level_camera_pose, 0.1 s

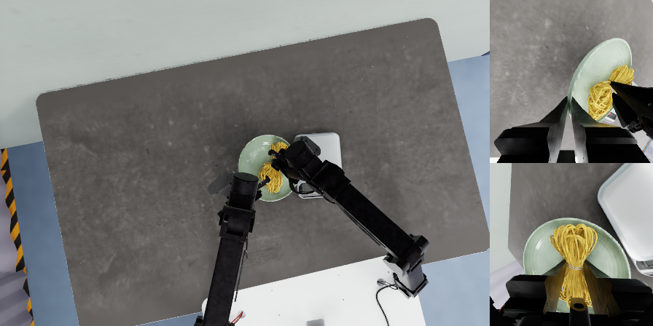R 96 1064 48, -46 87 16, 72 48 -50, 30. L 5 1033 -23, 10 95 29, 78 -25 57, 6. Camera 1171, 0 100 5, 100 0 0
R524766262454587516572548450030 L501758244510595529578475557006

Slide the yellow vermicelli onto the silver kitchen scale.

R524764262454587516572548450000 L501758244510595529578475557000
